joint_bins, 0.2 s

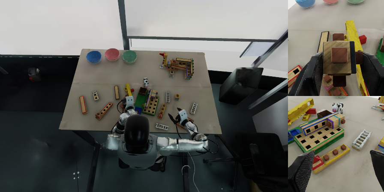R joints 21 -104 30 -15 83 -44 22, 258 -224 130, 78 55 -30, 58 -82 -1, 74. L joints -33 6 -17 -31 -45 67 78, 345 105 130, 90 30 -33, 26 -95 -15, 43. Camera -180 -18 1139, 48 0 -88, 4 -100 2

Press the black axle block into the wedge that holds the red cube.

127 129 127 129 128 129 129 235 122 113 151 140 131 134 138 0
